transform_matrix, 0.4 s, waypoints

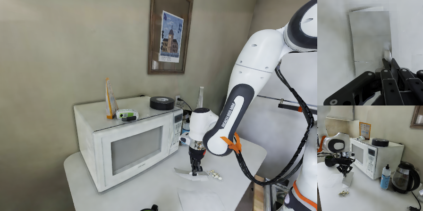R 381 -15 55, -3 -6 -100, -64 77 -2, 9. Camera 226 544 580, 56 -77 -31, -80 -60 6
matrix: -0.770 -0.638 -0.032 0.381 -0.635 0.770 -0.056 -0.015 0.060 -0.023 -0.998 0.055; gripper: 0.009

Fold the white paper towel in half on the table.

matrix: -0.755 -0.653 -0.053 0.406 -0.652 0.757 -0.049 -0.048 0.072 -0.002 -0.997 0.101; gripper: 0.000
